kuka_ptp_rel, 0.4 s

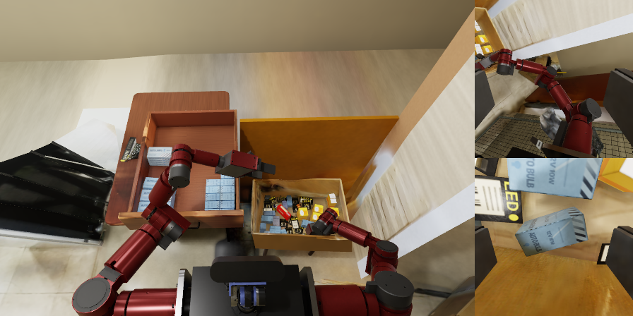R joints 142 -64 0 65 66 -64 -143, 382 -399 -301, -5 0 -100, 15 -99 -1, 78. L joints -161 -117 122 -84 -59 83 -63, 382 -72 380, -2 -91 -41, -31 -39 87, 78. Camera -87 16 1184, 55 0 -84, -2 -100 -1

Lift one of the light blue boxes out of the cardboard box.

R: PTP_REL {A1 -1.40, A2 -2.06, A3 -1.30, A4 -5.15, A5 0.82, A6 3.28, A7 -2.19}
R: GRIP(77.7)
L: GRIP(76.8)
